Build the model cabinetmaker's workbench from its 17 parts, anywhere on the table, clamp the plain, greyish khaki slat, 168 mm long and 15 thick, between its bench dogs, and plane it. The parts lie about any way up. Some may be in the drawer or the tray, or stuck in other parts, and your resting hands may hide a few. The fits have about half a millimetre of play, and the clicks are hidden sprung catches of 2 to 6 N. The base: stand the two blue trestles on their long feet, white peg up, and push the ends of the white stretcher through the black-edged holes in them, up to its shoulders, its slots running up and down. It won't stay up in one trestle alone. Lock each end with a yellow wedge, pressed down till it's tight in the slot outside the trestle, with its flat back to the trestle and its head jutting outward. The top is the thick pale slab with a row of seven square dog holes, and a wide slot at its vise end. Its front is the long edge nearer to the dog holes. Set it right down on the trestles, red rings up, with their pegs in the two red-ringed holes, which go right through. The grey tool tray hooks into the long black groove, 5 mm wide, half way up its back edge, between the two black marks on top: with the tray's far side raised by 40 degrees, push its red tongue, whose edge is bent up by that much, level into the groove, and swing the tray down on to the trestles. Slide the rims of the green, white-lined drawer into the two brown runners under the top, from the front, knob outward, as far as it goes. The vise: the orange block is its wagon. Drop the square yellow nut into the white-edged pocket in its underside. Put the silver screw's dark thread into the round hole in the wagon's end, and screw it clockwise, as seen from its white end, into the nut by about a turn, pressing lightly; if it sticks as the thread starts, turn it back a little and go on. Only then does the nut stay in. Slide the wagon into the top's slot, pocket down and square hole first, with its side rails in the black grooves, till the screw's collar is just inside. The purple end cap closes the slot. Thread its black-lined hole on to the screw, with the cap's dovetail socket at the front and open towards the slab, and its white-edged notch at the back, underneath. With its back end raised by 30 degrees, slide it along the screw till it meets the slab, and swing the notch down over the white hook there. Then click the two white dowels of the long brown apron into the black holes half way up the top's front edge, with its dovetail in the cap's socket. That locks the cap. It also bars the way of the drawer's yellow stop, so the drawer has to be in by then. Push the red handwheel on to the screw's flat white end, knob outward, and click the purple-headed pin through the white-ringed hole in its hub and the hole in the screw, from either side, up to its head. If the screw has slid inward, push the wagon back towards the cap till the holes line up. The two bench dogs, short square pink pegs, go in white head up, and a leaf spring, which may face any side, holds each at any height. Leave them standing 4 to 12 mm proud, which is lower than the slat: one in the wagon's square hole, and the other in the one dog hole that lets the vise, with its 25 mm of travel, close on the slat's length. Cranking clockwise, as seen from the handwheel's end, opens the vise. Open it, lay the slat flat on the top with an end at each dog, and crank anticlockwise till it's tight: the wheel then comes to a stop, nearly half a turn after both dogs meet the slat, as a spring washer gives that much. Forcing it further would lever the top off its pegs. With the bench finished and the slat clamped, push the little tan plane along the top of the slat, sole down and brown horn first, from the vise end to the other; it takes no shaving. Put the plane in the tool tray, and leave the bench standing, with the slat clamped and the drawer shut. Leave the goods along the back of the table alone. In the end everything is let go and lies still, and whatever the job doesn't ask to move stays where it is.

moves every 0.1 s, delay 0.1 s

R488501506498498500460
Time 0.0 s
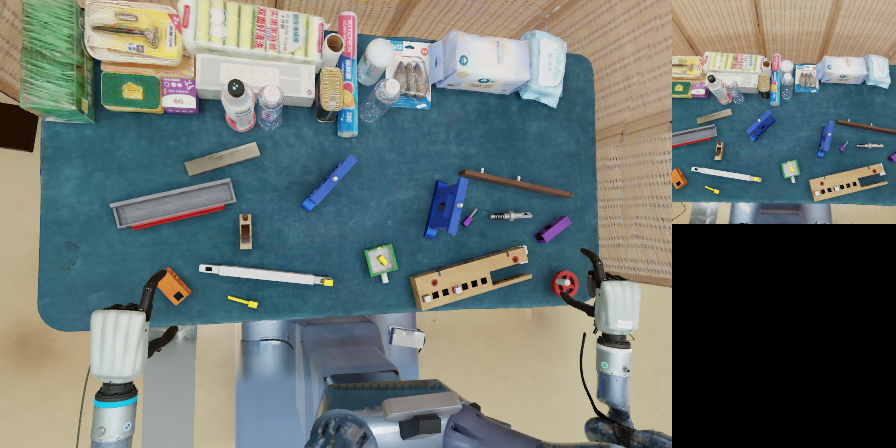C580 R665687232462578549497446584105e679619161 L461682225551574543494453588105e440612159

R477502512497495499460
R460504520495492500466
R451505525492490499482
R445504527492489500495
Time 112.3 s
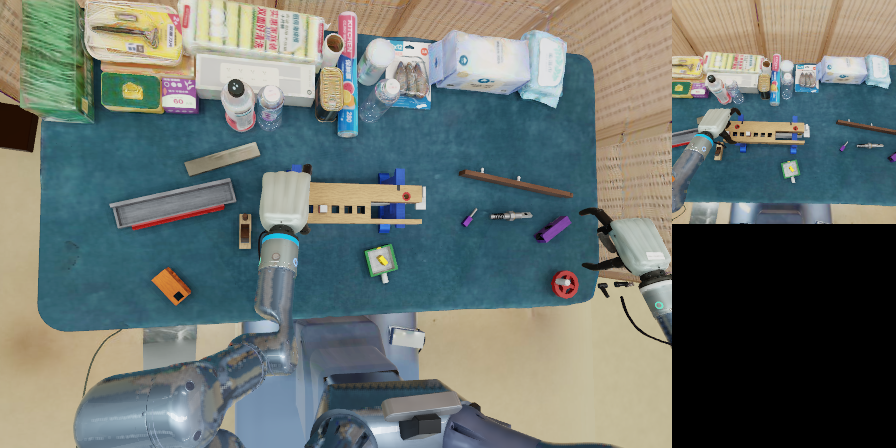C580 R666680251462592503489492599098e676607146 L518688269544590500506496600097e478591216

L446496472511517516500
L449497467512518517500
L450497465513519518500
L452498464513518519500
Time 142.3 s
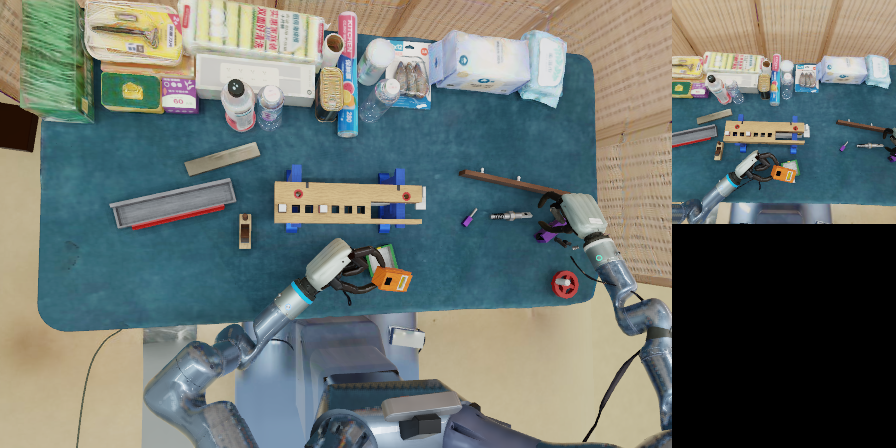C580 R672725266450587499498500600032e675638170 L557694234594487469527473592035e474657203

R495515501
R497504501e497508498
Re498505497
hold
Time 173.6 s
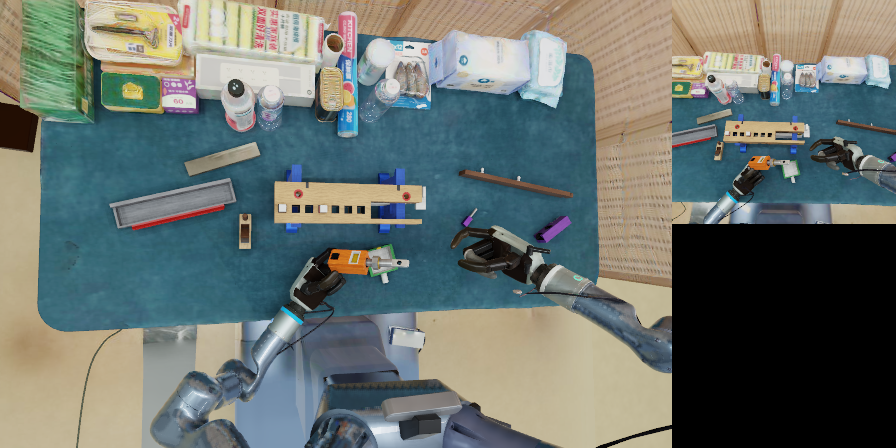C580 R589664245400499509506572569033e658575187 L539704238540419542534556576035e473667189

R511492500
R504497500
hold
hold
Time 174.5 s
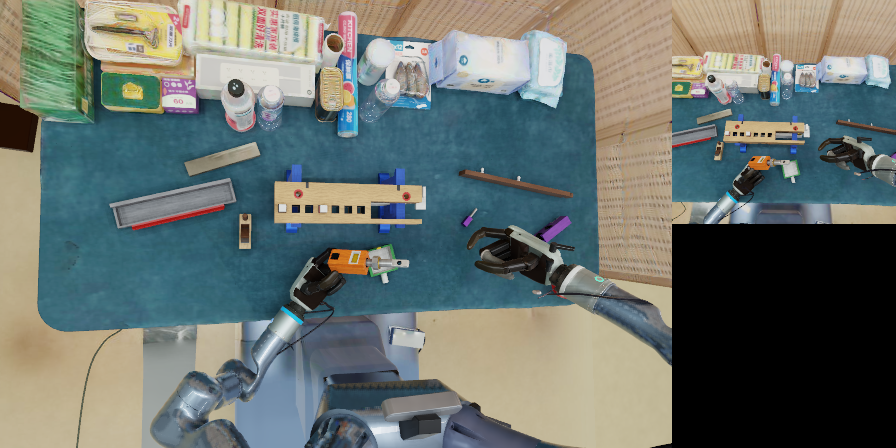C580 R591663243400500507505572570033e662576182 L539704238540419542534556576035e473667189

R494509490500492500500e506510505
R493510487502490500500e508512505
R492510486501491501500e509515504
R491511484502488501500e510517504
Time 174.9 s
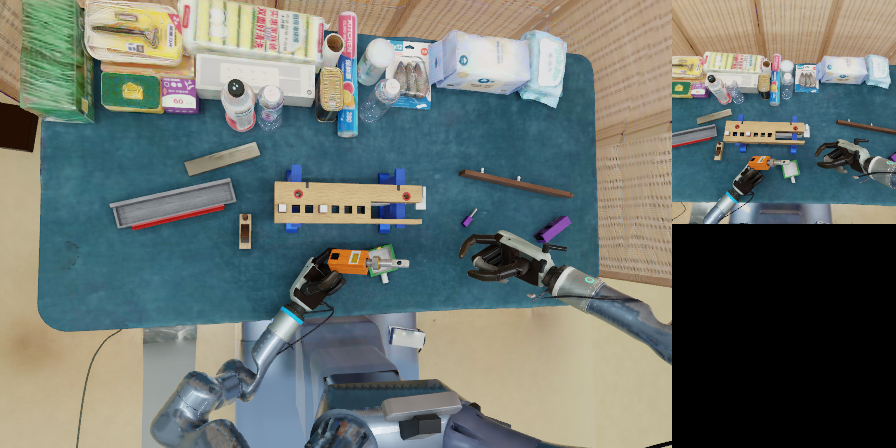C580 R589666239400501495497570571033e664579184 L539704238540419542534556576035e473667189

R491512483503486501500e511520505
R490510484503487502500e512522503
R490510482505486502500e512524502
R490510481507485503500e513526500
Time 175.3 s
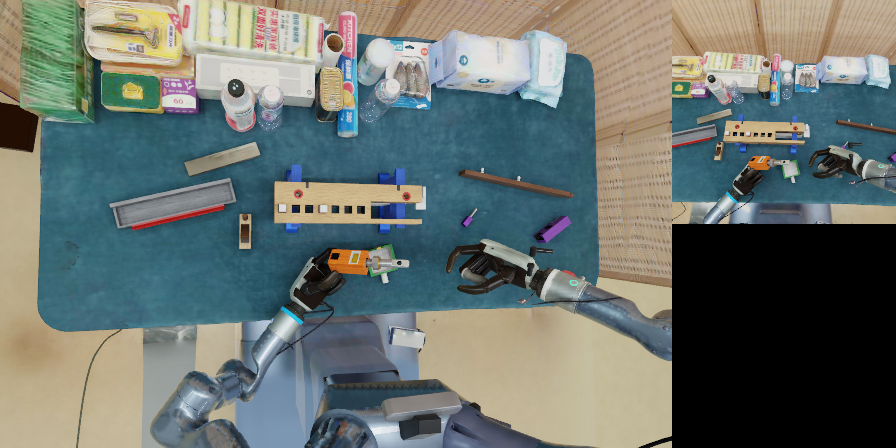C580 R586670232403501475482566573033e669588185 L539704238540419542534556576035e473667189

R490509482508486504500e513529499
R490507485508486505500e512531497
R490506486510486505500e511532496
R491505488512487506500e510533493
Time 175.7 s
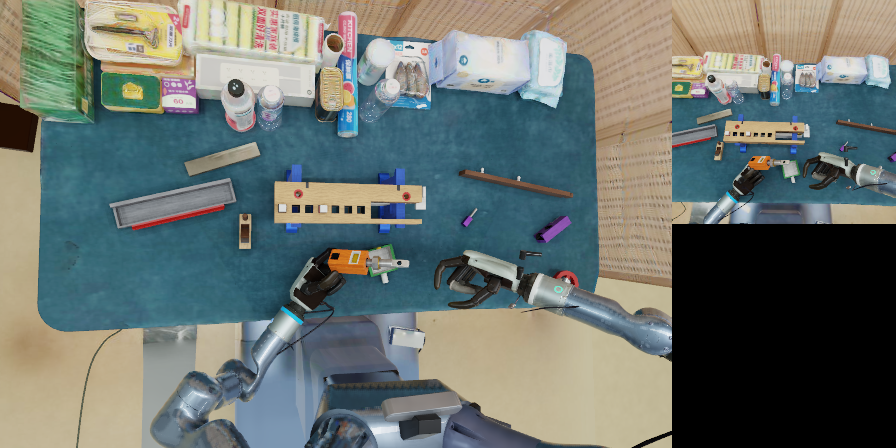C580 R582674224412502452460553575033e674601184 L539704238540419542534556576035e473667189

R491505489513488506500e509534491
R492504493514490506500e507535489
R493504496516490505500e506536487
R494503499517492505500e504537485
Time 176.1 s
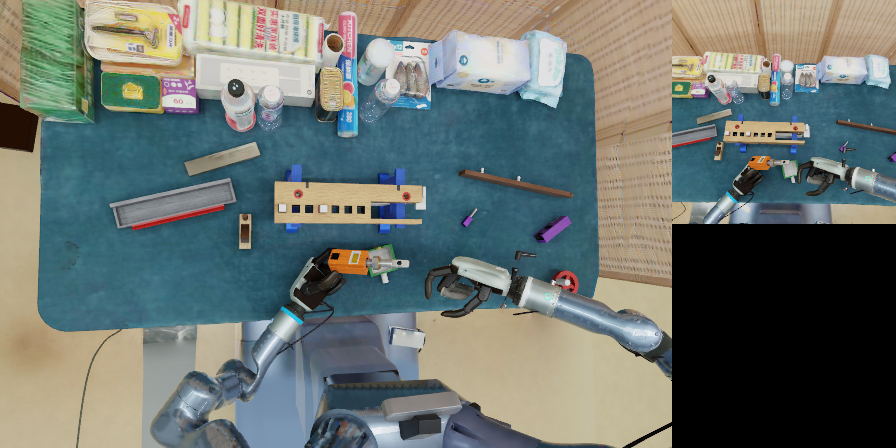C580 R580677221421508439445535576033e677613180 L539704238540419542534556576035e473667189

R495502502519493505500e502536483
R496502505519494505500e499535482
R497501508519496505500e497535482
R498500510519498504500e495533480
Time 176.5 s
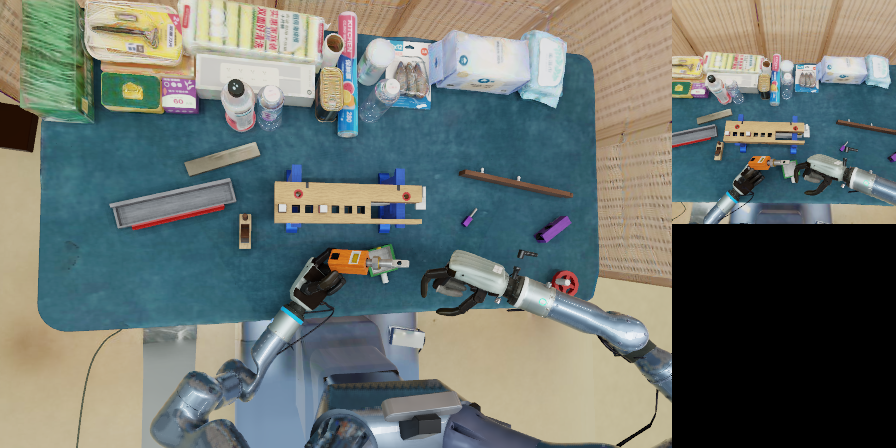C580 R579678222428525435434506575033e677628172 L539704238540419542534556576035e473667189

R500500512520500503500e493532479
R502501515520501502500e491530479
R503500516519503502500e489528480
R505500517519504500500e488526480
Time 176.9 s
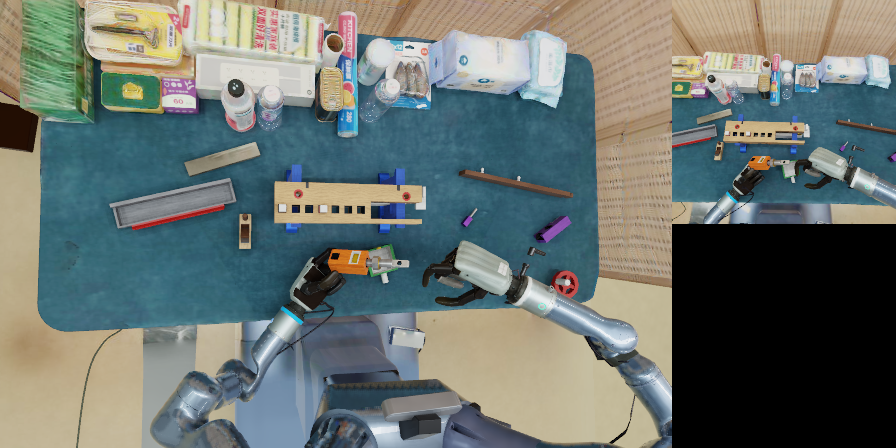C580 R579679227427540444434484574033e675639165 L539704238540419542534556576035e473667189

R507499517517504500500e487525481
R509499518517505499500e486523483
R509499518516506499500e486521484
R510499517514506498500e486519486
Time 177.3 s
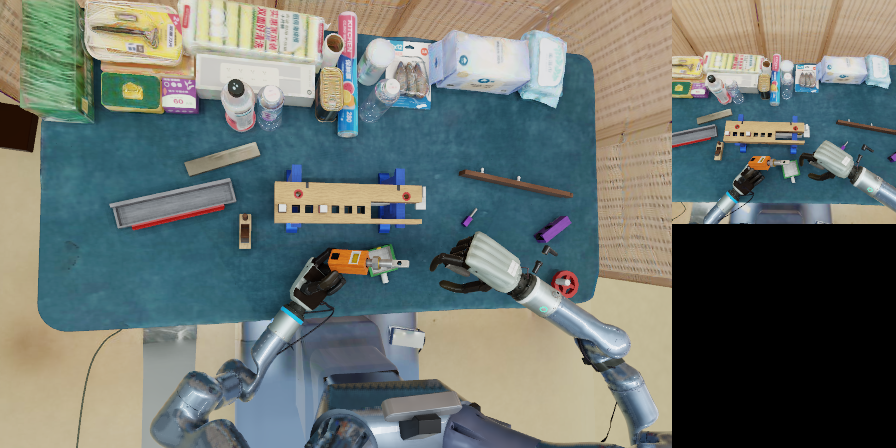C580 R583679235425554461438466571033e670649157 L539704238540419542534556576035e473667189

R510498515512506498500e486516487
R511499514512505497500e487514489
R510499512510505498500e488512491
R509500510508505498500e490510492
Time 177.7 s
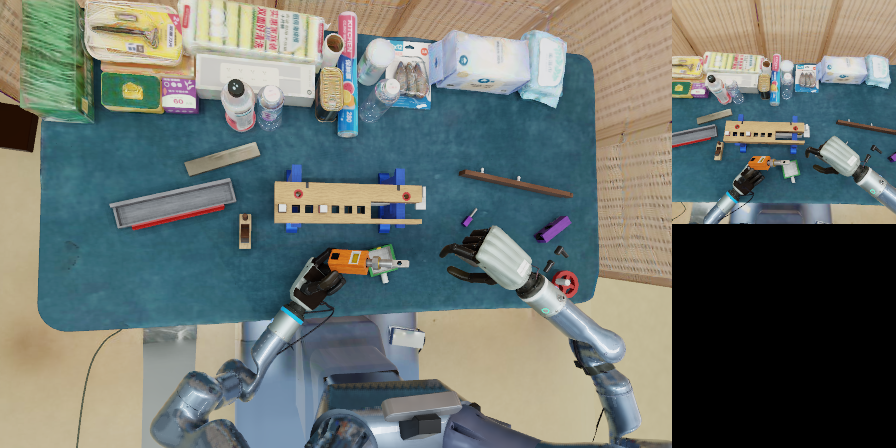C580 R587679241426563478442455568033e665655152 L539704238540419542534556576035e473667189

R507499508506504499500e492508494
R505499506504503499500e494506496
R503500503e496504498
Re498502500
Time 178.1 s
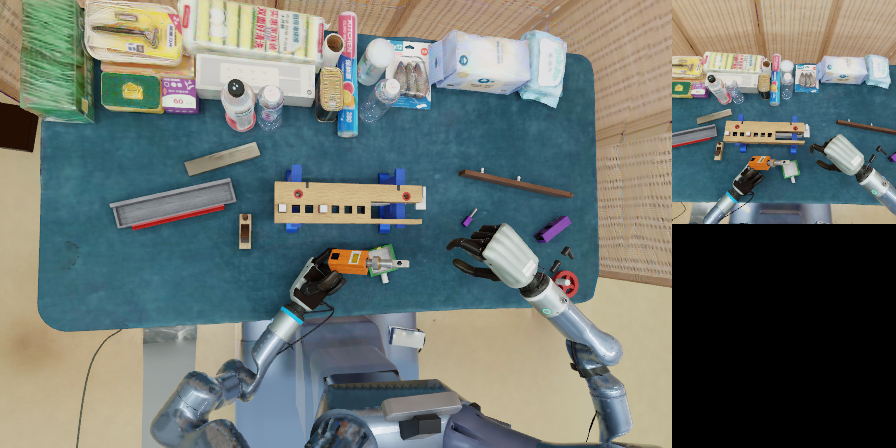C580 R590678244426566487444451567033e662657149 L539704238540419542534556576035e473666190

hold
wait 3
R491504495501500500496 L502490508493500499490
R482508489 L503480516487500498490
R472519490 L504466527478501498490
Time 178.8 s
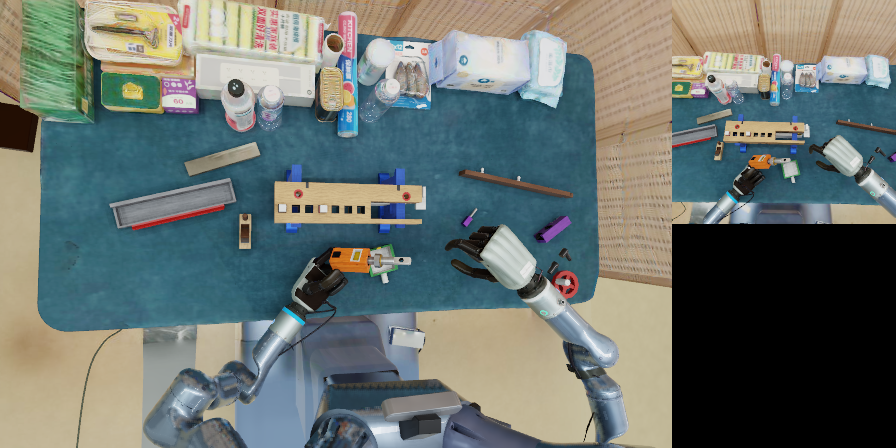C580 R587680242426567488444450566033e659660148 L539699241539422549536562570035e469658195

R468530496 L505458534471501498490
R473528500 L506454536469501497490
R480522502 L505458533468502498490
R490511502 L506469521468502498490
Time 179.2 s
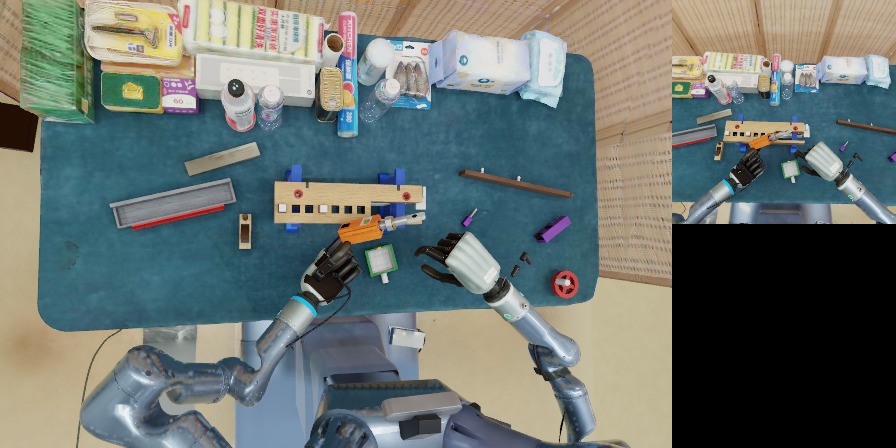C580 R577691241426567488444450566033e652665147 L541682255535450579541584535035e462627209

R496503500 L507478511469502499490
Re507496503 L508492495468503499490
Re508496504 L507499486469503498490
L507513472469504498490e466509468
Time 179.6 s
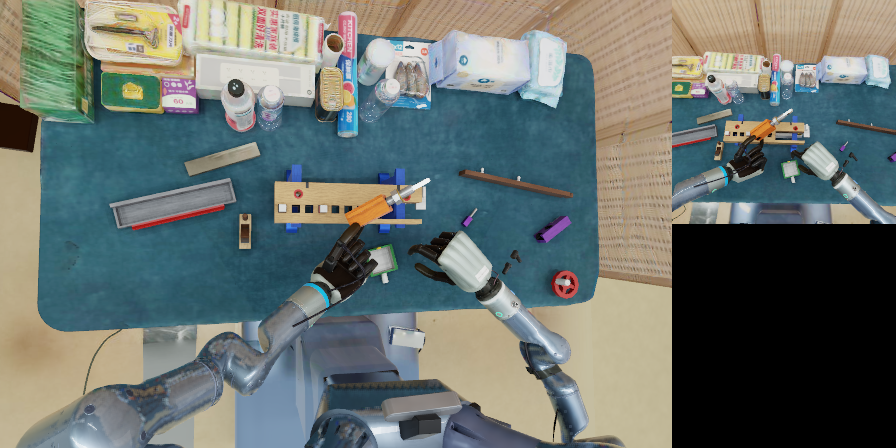C580 R576691241426566488444450566033e651666148 L544676255533491594548587492035e460601207

L504522466470505499490
L503533455466503498490
L504537450466502497490
L505536451468501497490
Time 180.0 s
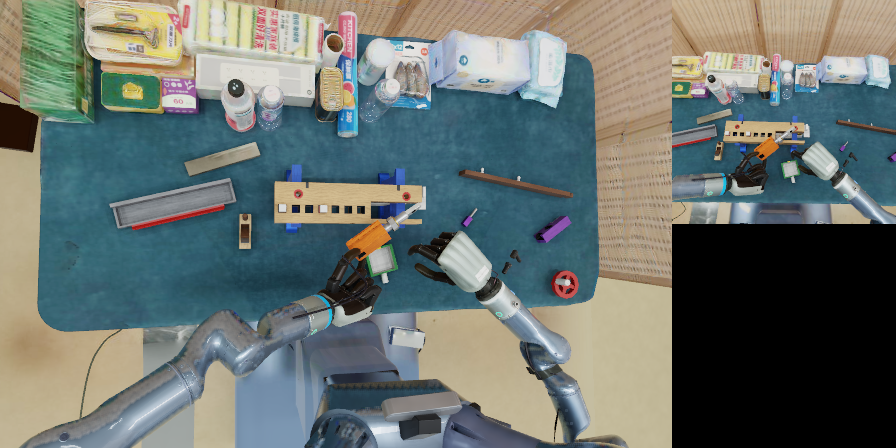C580 R576692241426566488444450566033e652666148 L546686242538526589549576458035e451609199

L505532455471501497490
Re506496503 L504524466478501498490
Re507496503 L503518474484501498490
L502508487492501499490
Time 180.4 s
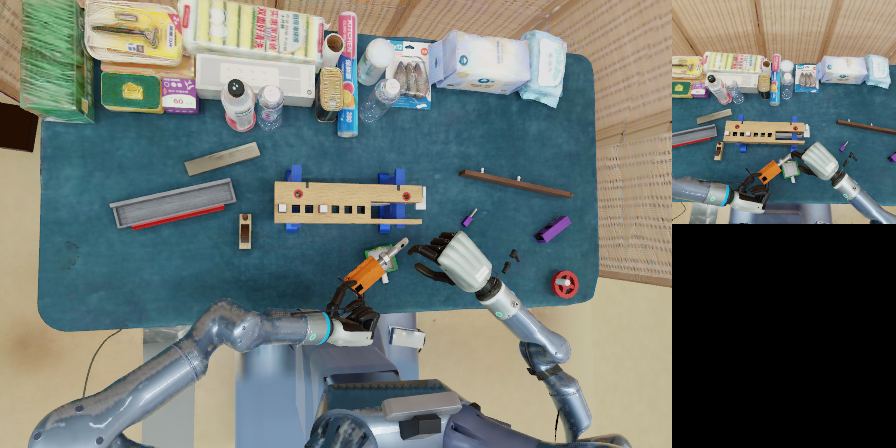C580 R576692241426566488444450566033e653665148 L547698226540554574551554433035e451619200

L501502494497501500490
hold
hold
hold
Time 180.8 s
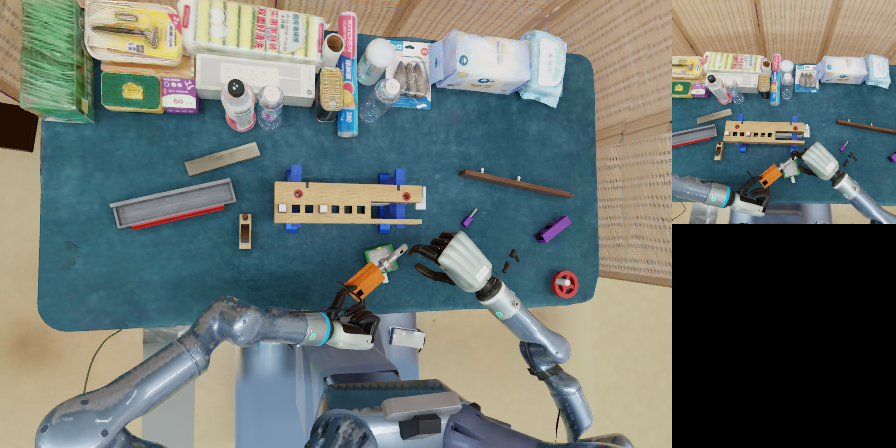C580 R576692241426566488444450566033e653665149 L548699224541557571551551431035e451621201

hold
hold
hold
hold
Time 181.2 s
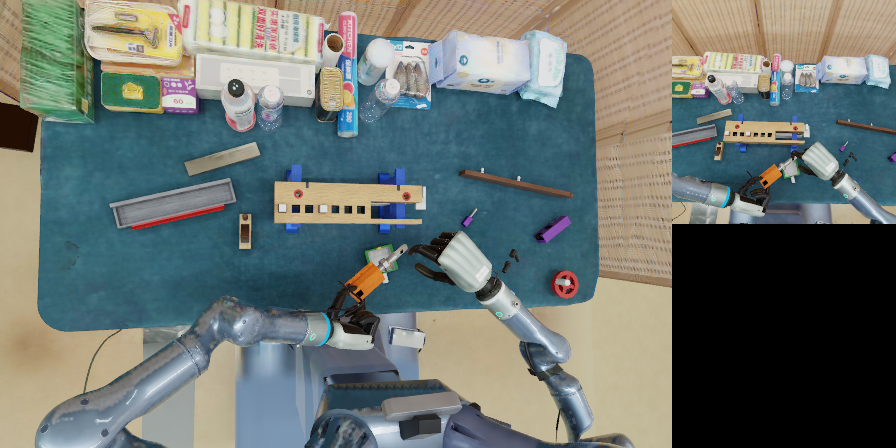C580 R576692241426566488444450566033e652666148 L548699224541557571551550430035e451621201

R493511500499502504500
R487522501497504507500
R483523500497503506500
R483518501
R486513501e493506507
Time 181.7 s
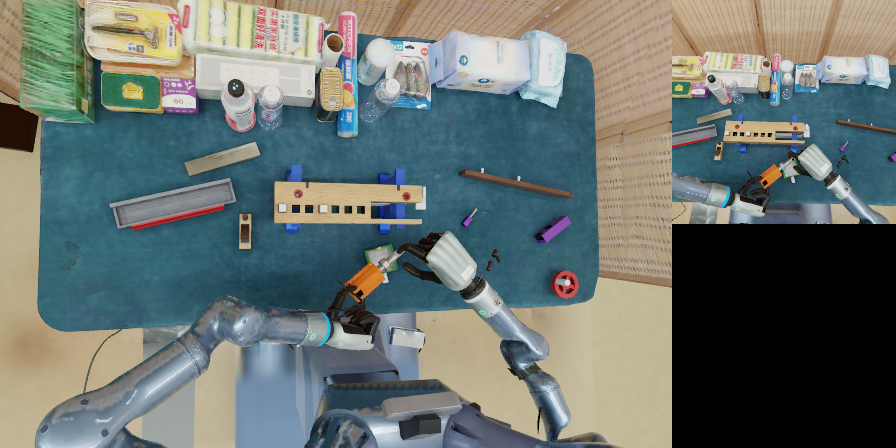C580 R571700241422562489450449570033e645670147 L548699224541557571551550430035e451621201

R489510501e499503507
R494505501
R499502501
hold
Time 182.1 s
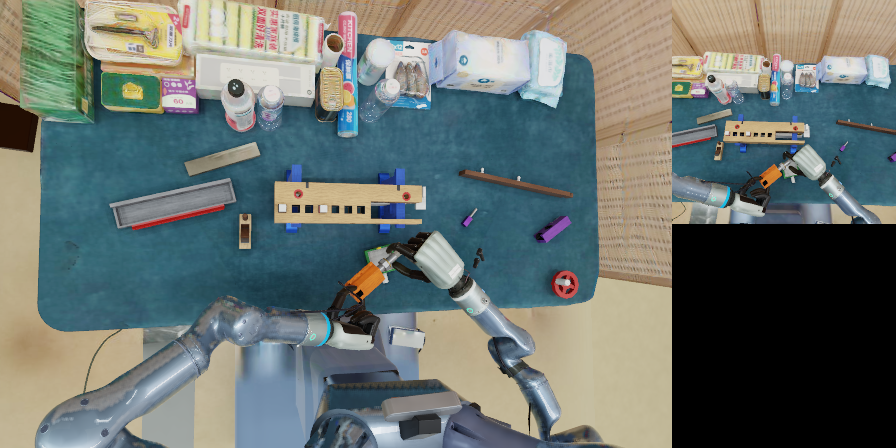C580 R568704242422562489450449570033e644671149 L548699224541557571551550430035e451621201

hold
hold
R499499500500500500468
R499499500500500500468
R499499500500500500490
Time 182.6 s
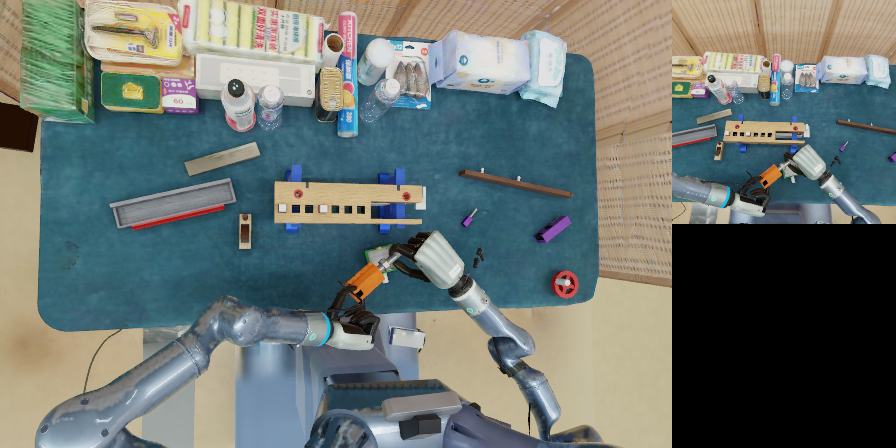C580 R568704242422562489450449570015e644671149 L548699224541557571551550430035e451621201

R500499500500500500490
R500499500500500500490
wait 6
L500500500500500500527
L500500500500500500527
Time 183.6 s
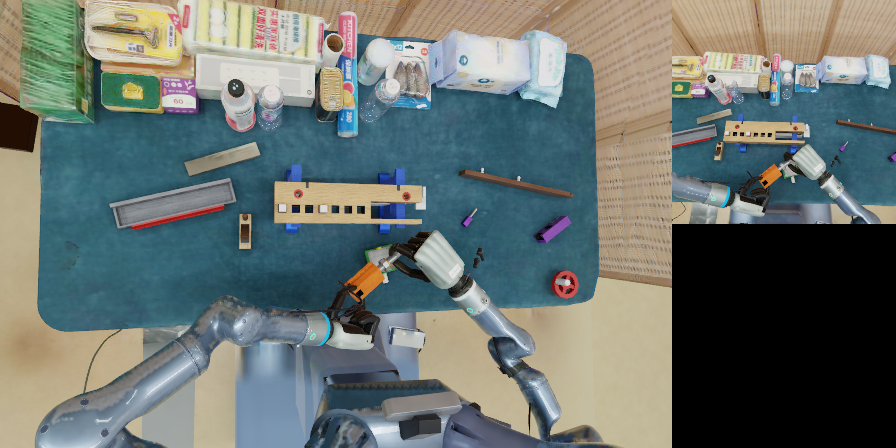C580 R568703242422562489450449570015e644671149 L548699224541557571551551430035e451621201

L500500500500500500521
L500500500500500500506
hold
hold
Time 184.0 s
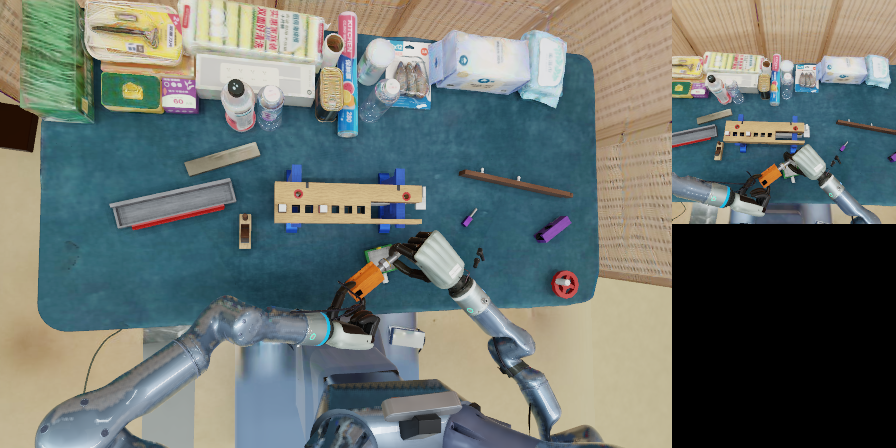C580 R568703242422562489450449570015e644671149 L548699224541557571551551430048e451620200

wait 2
R510500502498502500490 L498492493
R521498504497505499490 L497484486
R518499504498504498490 L497489492
R507500501 L498497501
L499500503
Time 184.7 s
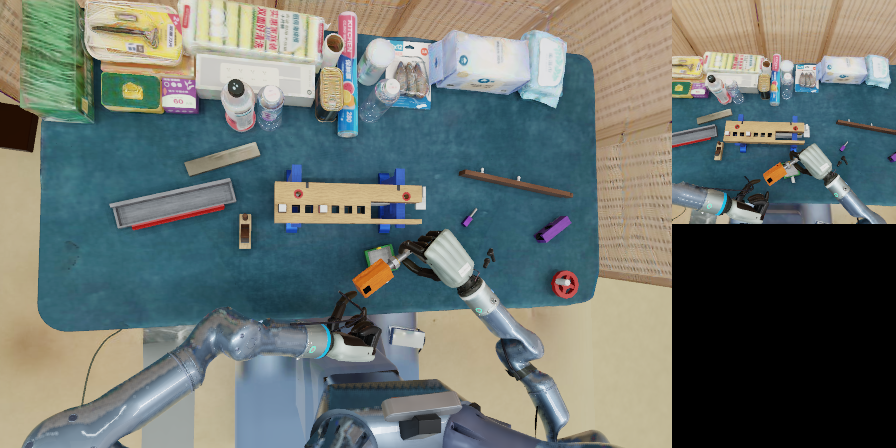C580 R573703243423563491452452573015e646670148 L547695220541557571551550430048e450617199

hold
hold
hold
R522497504496505499490 L497495506496495499460
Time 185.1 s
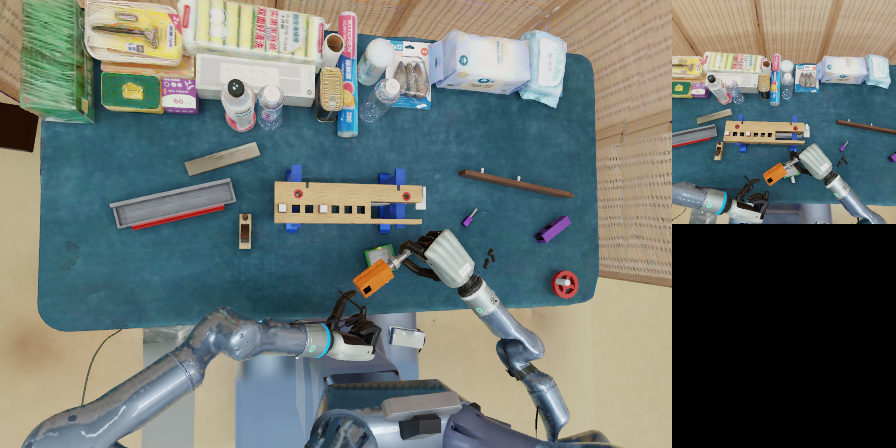C580 R573703243423563491452452573015e648668147 L547695220541557571551550430048e450617198

R544495508493510498490 L495489510492490498460
R558495511492512496490 L495491525486484496472
R558495510492512496490 L496495538482480495490
R558495510492512495490 L496496545480477494500
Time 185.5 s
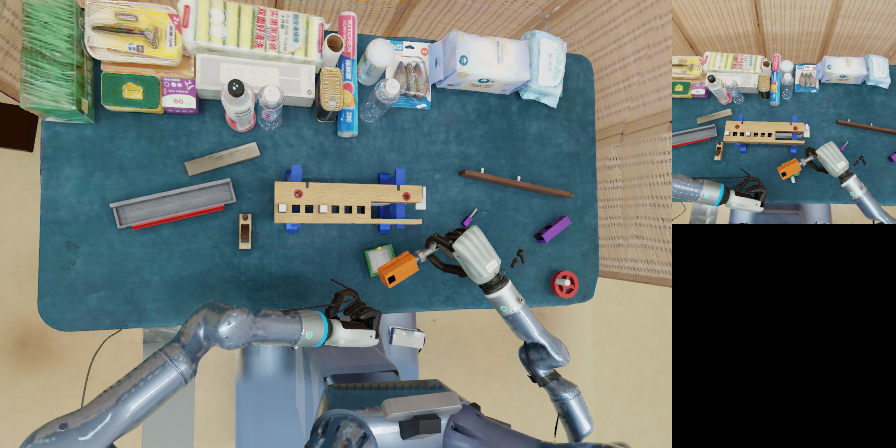C580 R593700246423564495463462585015e656661145 L544692232527568568569535436000e450618198

R558495510491513495490 L498496543480478494500
R558495511491513495490 L498497545480478494500
R558495512491513495490 L499498545481478494500
R556497517489515494490 L499498545481477494500
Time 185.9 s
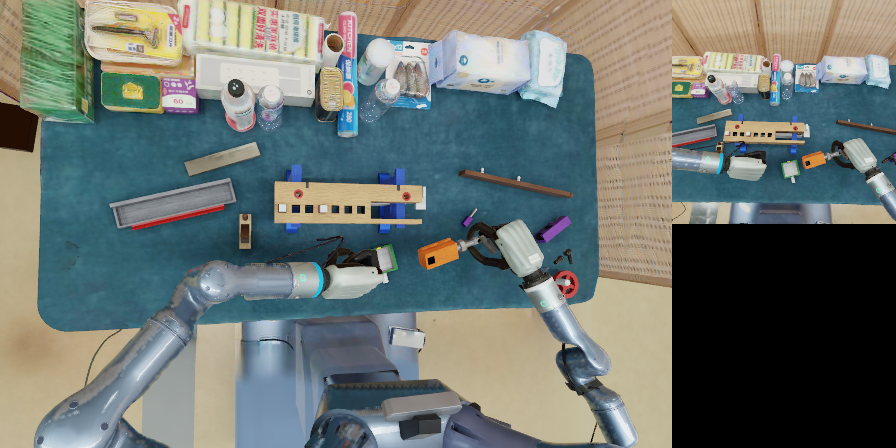C580 R616699251426567500478476595015e667648147 L542692251513585552589512457000e453621203

R554499522488516493490 L499499545481477494500
R525507527489515494490 L498500544481478494500
R498514530491513495490 L498502543482479494500
R482512523494508497490 L499507533486484495500
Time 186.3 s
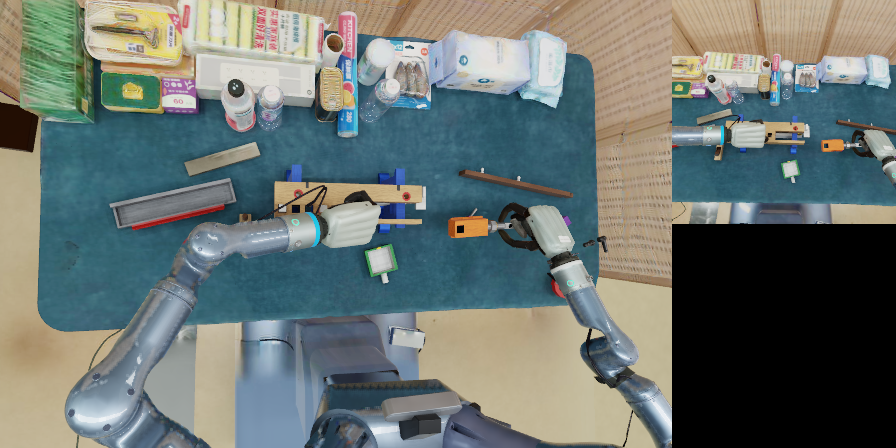C580 R628700260431573504496491600015e675637158 L540691268507594532599497485000e458624208

R485509518496506498490e500493547 L500512524490489497500e517505514
R491506509498503499490e501489531 L502519509494495499500e513509509
R501501504500499496490 L503522501
R505500501 L502518496
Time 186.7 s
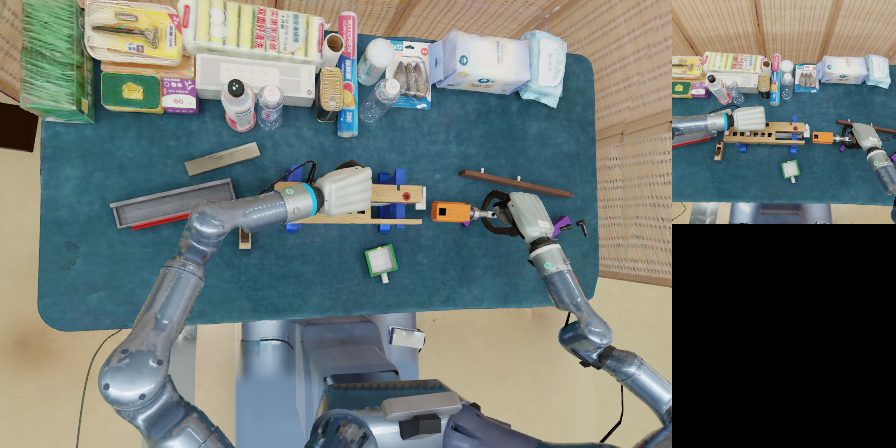C580 R622704265433574504503497600015e676635174 L540698277507597522600492500000e464627213

R502499501 L500510497
L501504498
L501502498
L501501498
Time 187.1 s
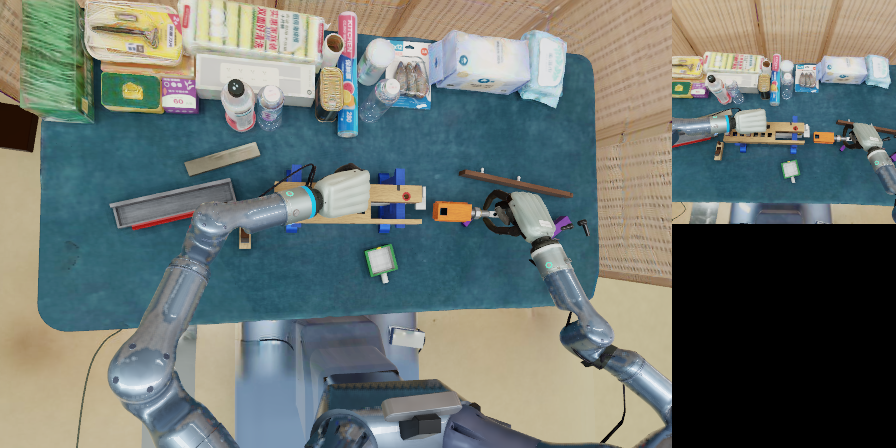C580 R623704266433574504503497600015e676635174 L540700277507597521600492500000e465630213

L500501499
hold
L501501499
L501501498
hold
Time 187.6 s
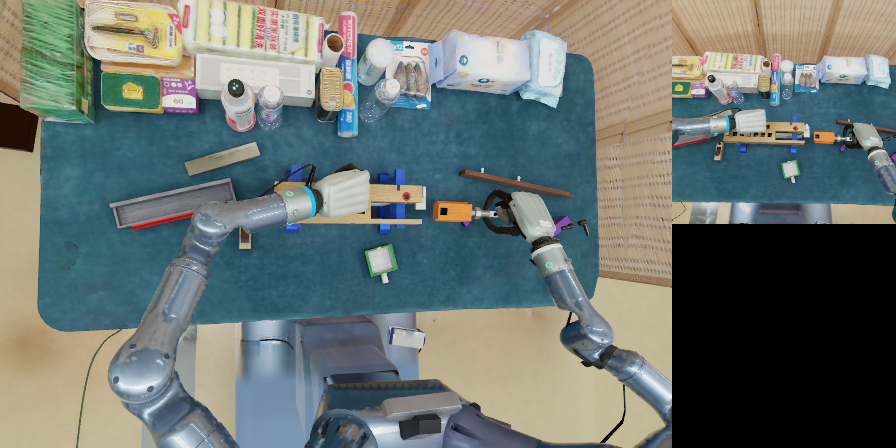C580 R623704266433574504503497600015e676635174 L540700277507597521600493500000e465630213

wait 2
L499501500
L499502500
L499503500
L499503500
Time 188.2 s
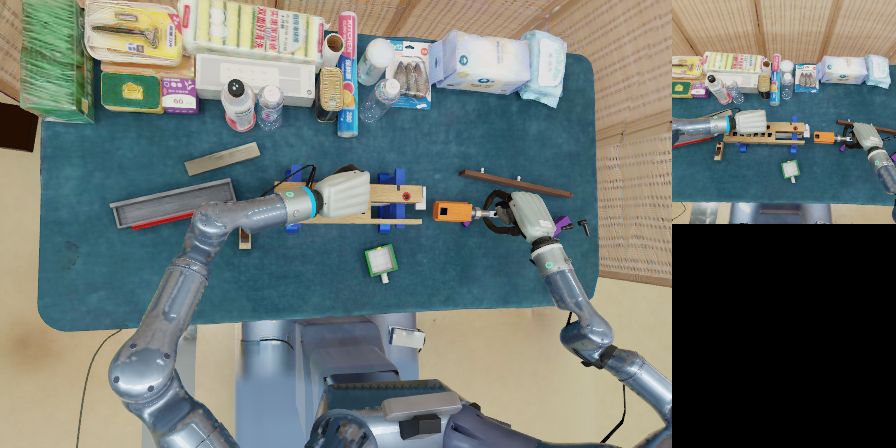C580 R623704266433574504503497600015e676635174 L540701277508597521600492499000e465630213

L499503499
L498503499
L498503499
L498503499
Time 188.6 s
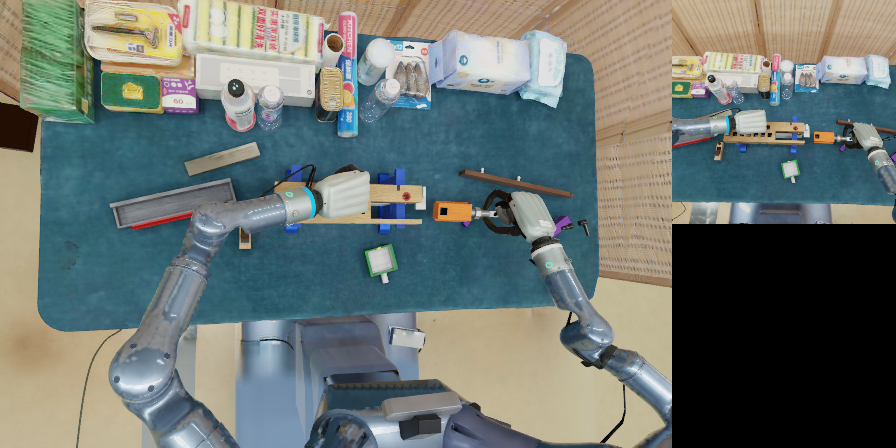C580 R623703266433574504503497600015e676633175 L540701277508597521600492499000e465630213

L498504499
L498504499
L498504499
L498504499
L498504499
L498504499
L498504499
R499501501498499501490 L498504499
R499501501495499502490 L498504499
R499501500494498502490 L498504499
R499501500494498502490e501471521 L498504499
R499501500494498502490e499469523 L498504499
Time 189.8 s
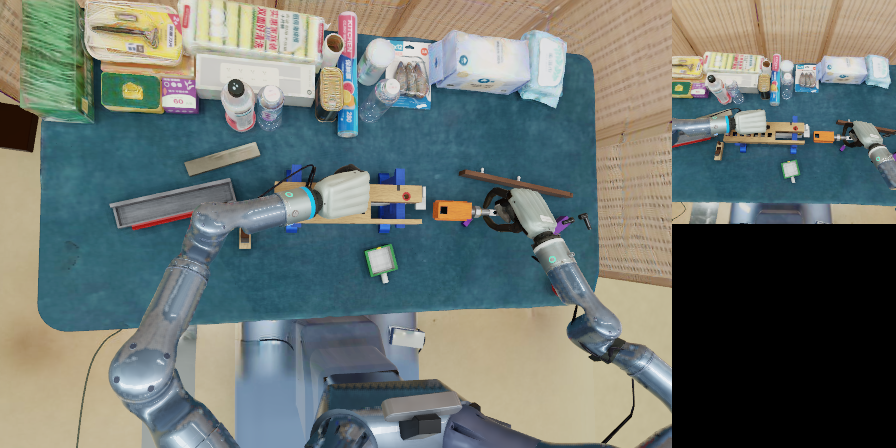C580 R622703266431572499502503600015e676629179 L540701277508597521600492499000e465630213

R501501500494496500490 L498504499
R495501500496498500490 L498504499
R489501499 L498504499
R484502498 L498504499
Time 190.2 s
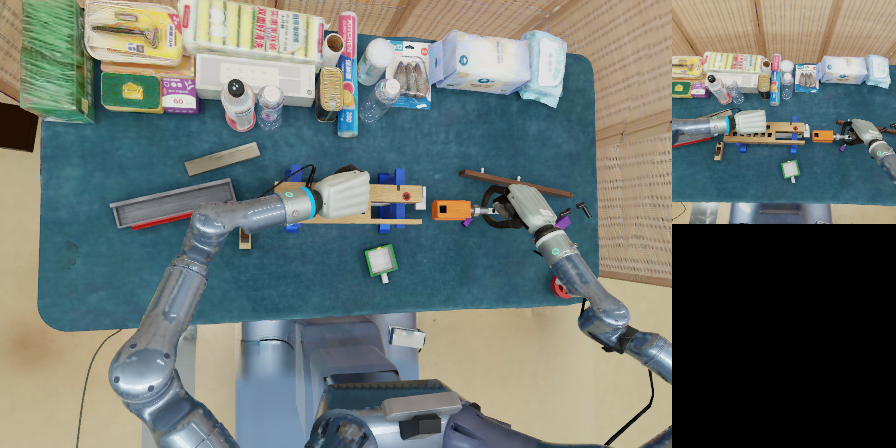C580 R621703267431572493499509600015e675620186 L540701277508597521600492499000e465630213

R484502498e493494517 L498504499
R486504498e493492517 L498505499
R493504499 L498505499
R497504499 L498504499
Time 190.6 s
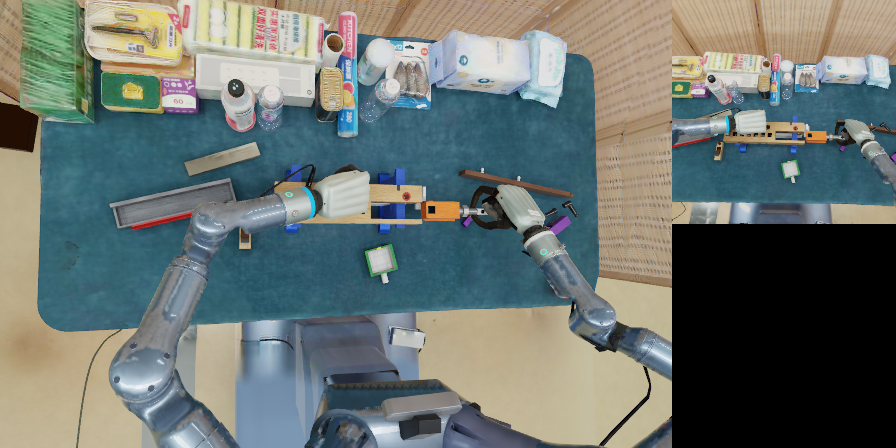C580 R615704267430571493499509600015e673619192 L540701277508597521600492499000e465630213

R496503499 L498504499
R496503498e497495507 L498504499
R498502498e497494507 L498504499
R501502499 L498504499
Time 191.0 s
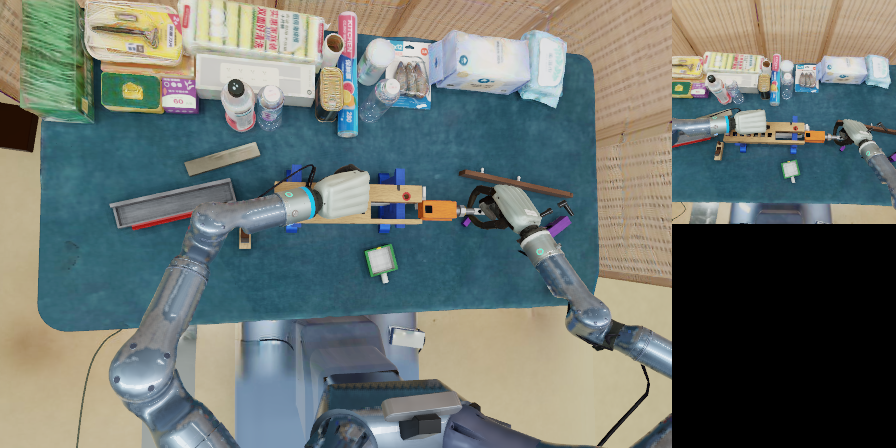C580 R614704267430571493499509600015e672618194 L540701277508597521600492499000e465630213

L498504499
L498504499
L498504499
L498504499
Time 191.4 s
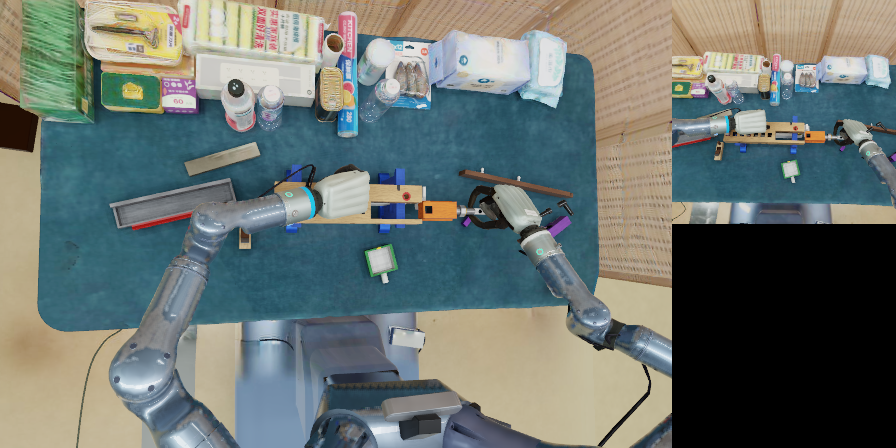C580 R614705267430571493499509600015e672618194 L540701277508597521600492499000e465630213

L498504499
L498504499
L498504499
L498504499
L498505499
R499501500 L497505499
L498504499
L498504499
L498504499
L498504499
L498504499
L498504499
L497505499
L497505499
R500499500501499501490 L498504499
L498504499
Re499496503 L498504499
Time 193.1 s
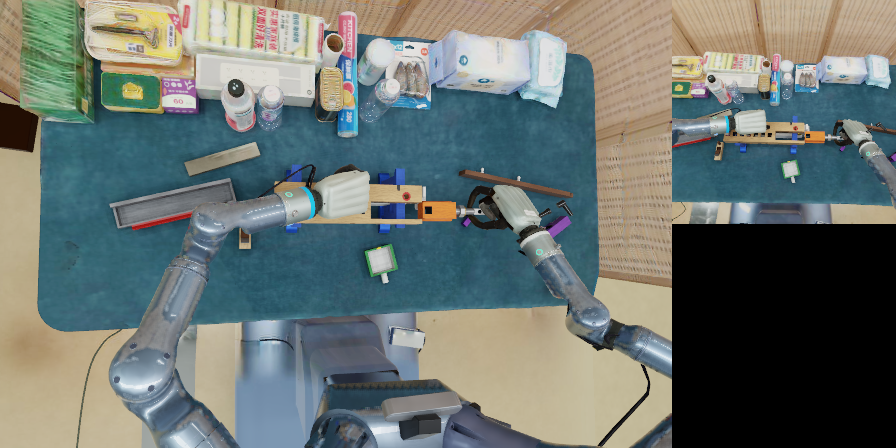C580 R614705267430571493498509600015e672618194 L540701277508597521600492499000e465630213

Re498495504 L498504499
L498504499
L498504499
L497505499
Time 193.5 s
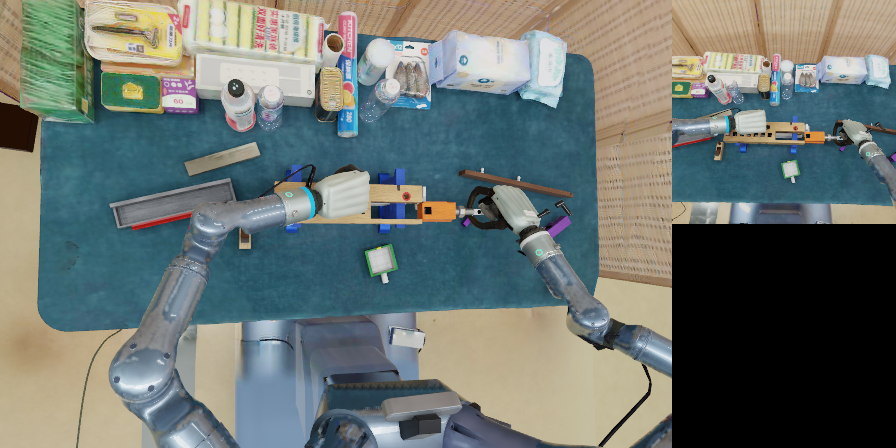C580 R614705267430571492498509600015e672618194 L540701277508597521600492499000e465630213

L497505499
L498504499
L498504499
L498504499
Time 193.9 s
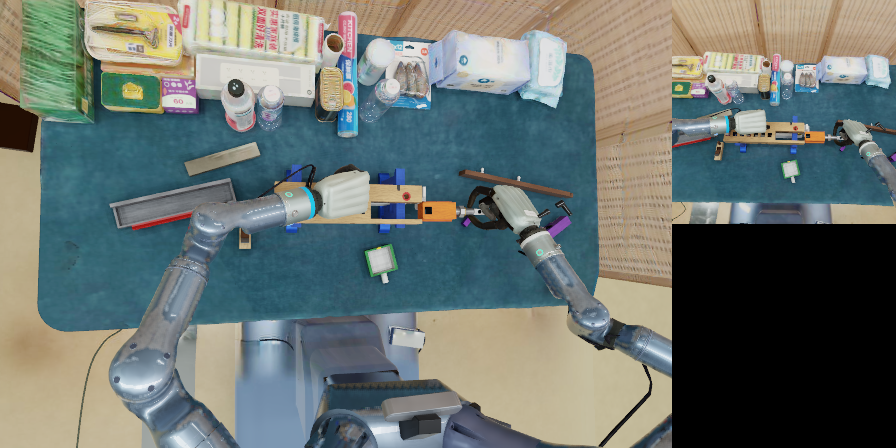C580 R614705267430571493498508600015e672617194 L540701277508597521600492499000e465630213

L498504499
R499500500 L498504499
L498504499
R497500500 L497505499
R495500500e495494509 L497505499
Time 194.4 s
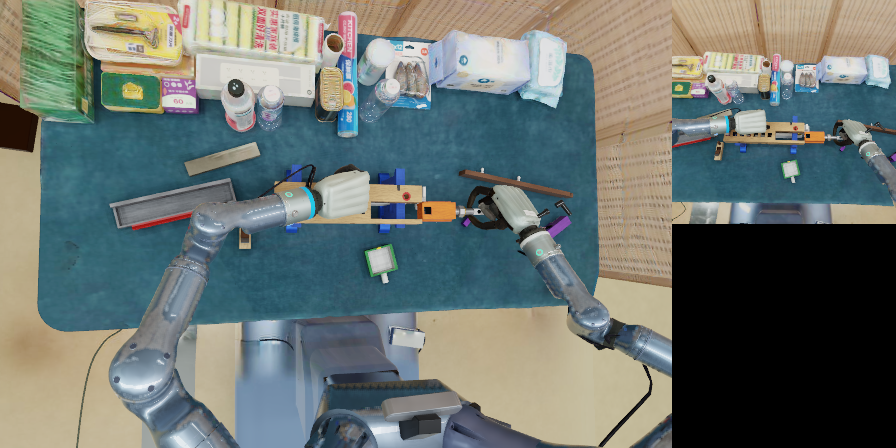C580 R614705267430571493498508600015e671617195 L540701277508597521600492499000e465630213

R494500500e494493511 L498505499
R493499500 L498504499
R500500500 L498504499
R500500500500500500490 L498504499
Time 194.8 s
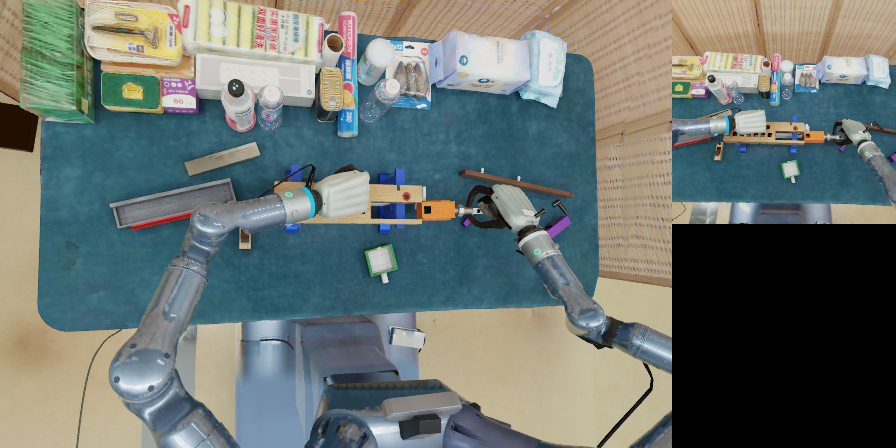C580 R613705267430571493499508600015e670615198 L540701277508597521600492499000e465630213

L498504499
L498504499
L498504499
L498504499
